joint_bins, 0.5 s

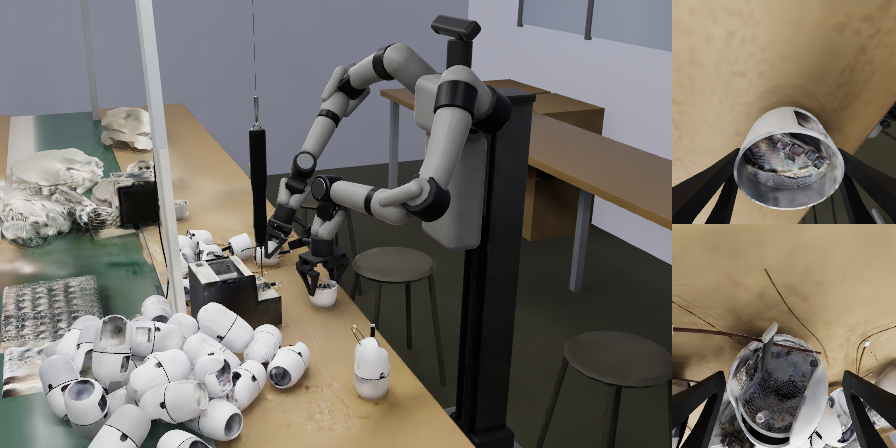R joints -40 69 -74 -104 -69 -5 -29, 389 -264 39, 41 4 -91, 36 91 20, 89. L joints -32 23 -65 -106 21 87 -14, 337 17 44, 0 0 -100, -93 -37 0, 69. Camera 930 1692 857, -33 -88 -34, -94 35 0

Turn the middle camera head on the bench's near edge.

129 128 128 128 127 130 129 206 129 128 129 127 128 129 130 255
